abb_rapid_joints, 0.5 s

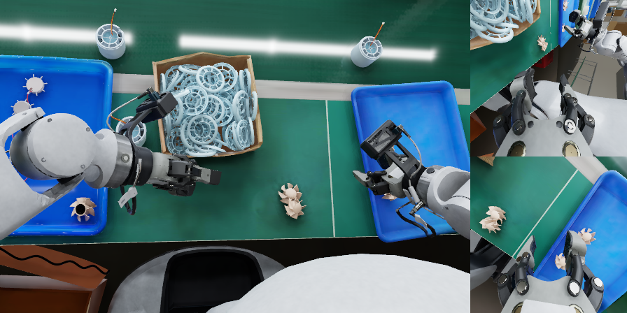R joints -23 -10 -20 -122 -28 16 22, 291 -243 73, 40 32 -86, 63 -77 1, 56. L joints 56 -25 -27 -111 -30 -1 -44, 252 100 174, -7 -84 -54, -5 -54 84, 45. Camera 152 181 863, 19 -19 -96, -3 -98 19
T_ROB_R: MoveAbsJ [-23.3,-10.2,-20.0,-121.8,-28.4,15.5,21.6], vmax, fine, tool0;
T_ROB_R: g_MoveTo 56.1;
T_ROB_L: MoveAbsJ [56.0,-24.6,-26.9,-110.9,-30.4,-1.5,-43.7], vmax, fine, tool0;
T_ROB_L: g_MoveTo 45.3;

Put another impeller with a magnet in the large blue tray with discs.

T_ROB_R: MoveAbsJ [-35.5,-21.1,-16.5,-128.9,-29.3,39.9,22.3], vmax, fine, tool0;
T_ROB_R: g_MoveTo 57.0;
T_ROB_L: g_MoveTo 46.1;
